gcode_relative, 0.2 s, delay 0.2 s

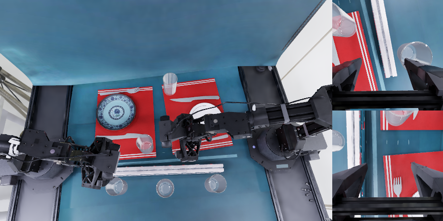R 12 -53 161, 1 41 -91, 100 0 1, 67. L -52 165 164, -8 -41 -91, -97 22 -1, 67. Camera -156 -8 870, 38 -3 -92, -8 -100 0

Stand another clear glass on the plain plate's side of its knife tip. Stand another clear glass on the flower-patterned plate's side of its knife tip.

T1 G91 G1 X-21.0 Y2.1 Z-1.5 A0.1 B0.1 C2.7 S67.4
T2 G91 G1 X-9.5 Y7.7 Z-1.0 A0.0 B0.0 C-1.7 S67.4
